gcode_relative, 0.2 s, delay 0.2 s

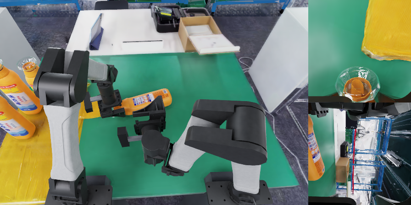R 270 -11 215, 100 9 -1, 1 3 100, 74. L 385 155 21, -3 0 -100, 95 30 -3, 74. Camera -92 30 736, 58 -3 -81, -3 -100 1

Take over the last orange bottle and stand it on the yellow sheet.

T1 G91 G1 X-0.4 Y27.6 Z-6.1 A0.0 B0.0 C1.5 S73.8
T2 G91 G1 X0.4 Y0.3 Z0.1 A0.0 B0.0 C0.0 S19.9
